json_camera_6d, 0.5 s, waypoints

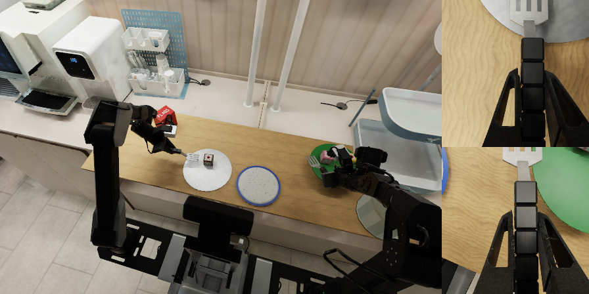R 366 97 800, -11 -1 99, 98 -17 11, 16. L -199 13 956, 55 51 66, -7 81 -58, 16. Camera 904, 0 -58 -82
{"right": {"position": [0.366, 0.097, 0.800], "rotation": [-0.165, -0.986, -0.025, 0.980, -0.167, 0.106], "gripper": 0.016}, "left": {"position": [-0.199, 0.013, 0.956], "rotation": [0.830, -0.277, -0.483, -0.065, 0.813, -0.579], "gripper": 0.016}}

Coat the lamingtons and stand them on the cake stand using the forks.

{"right": {"position": [0.232, 0.079, 0.868], "rotation": [-0.556, -0.810, -0.188, 0.722, -0.582, 0.374], "gripper": 0.000}, "left": {"position": [-0.185, 0.017, 0.961], "rotation": [0.869, -0.202, -0.452, -0.111, 0.810, -0.576], "gripper": 0.000}}
